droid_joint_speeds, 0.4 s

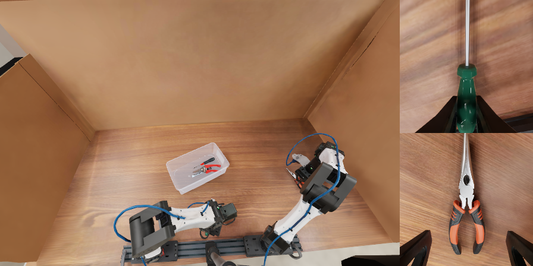R joints -43 116 89 -62 0 -67, 280 -517 65, 1 -1 -100, 40 -92 2, 71. L joints -72 99 53 -48 -1 -48, 78 6 19, -2 7 -100, -41 -91 -5, 19. Camera -48 27 900, 63 -1 -78, -5 -100 -3

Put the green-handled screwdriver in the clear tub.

[0.00, 0.15, -0.15, 0.30, 0.00, 0.01, 0.23, 0.21, -0.20, 0.30, -0.46, -0.05, 0.38, 1.00]
